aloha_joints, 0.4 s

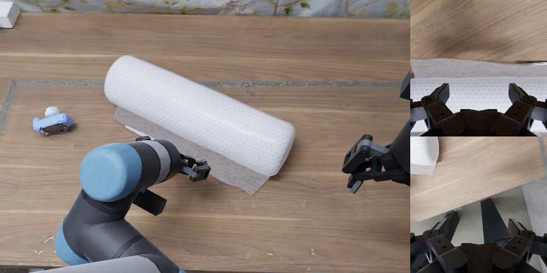R joints -204 -116 117 -89 -90 -3, 325 -249 298, -3 1 -100, -37 -93 1, 85. L joints -219 -73 138 -193 -84 171, 504 45 90, 54 -30 -79, 48 88 0, 85. Camera 109 -3 790, 53 1 -85, 1 -100 0
[-3.828, -1.269, 2.409, -3.368, -1.459, 2.993, 1.00, -3.558, -2.028, 2.042, -1.553, -1.576, -0.044, 1.00]

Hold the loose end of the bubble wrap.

[-3.867, -1.161, 2.397, -3.459, -1.432, 2.960, 1.00, -3.555, -2.028, 2.043, -1.555, -1.579, -0.166, 1.00]
